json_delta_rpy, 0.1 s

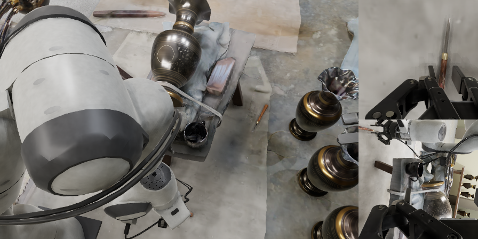R 300 -302 470, -12 90 -42, -9 41 91, 86. L 166 26 26, 0 -6 -100, 100 5 -1, 30. Camera 3 -46 899, 51 11 -86, 22 -98 0

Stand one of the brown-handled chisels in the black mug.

{"right": {"grip": 0.97}, "left": {"position": {"x": -0.5, "y": 0.0, "z": -0.1}}}
